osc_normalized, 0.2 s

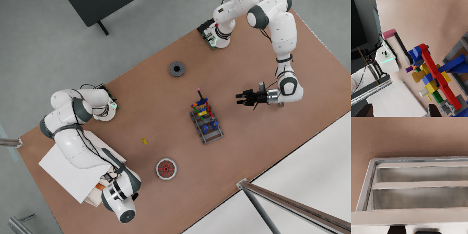R 471 -641 244, -51 -14 -85, 29 -96 -1, 0. L 478 254 236, -52 -77 -37, 54 4 -84, 56. Camera 547 -258 1466, -16 9 -98, 56 83 -1

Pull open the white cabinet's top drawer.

[0.146, 0.048, -0.005, 0.027, -0.090, -0.001, 1.00, 0.000, 0.000, 0.000, 0.000, 0.000, 0.000, -0.25]
